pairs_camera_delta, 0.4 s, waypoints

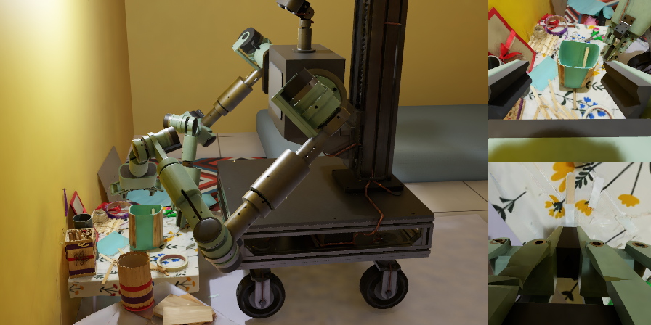R -214 203 1921, -13 98 11, -86 -17 48, 0. L -310 90 1647, -19 36 91, 97 -8 23, 68. Base. Head 0 58. Camera 876, 0 -94 -34

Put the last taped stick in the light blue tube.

R: position x=+0 y=+7 z=+2 rotation rx=+0.0 ry=+0.0 rz=+0.1 | L: position x=+0 y=+0 z=+0 rotation rx=+0.0 ry=+0.1 rz=+0.1 grip=+2 | base forward=+0 left=+0 turn_left=+0.0
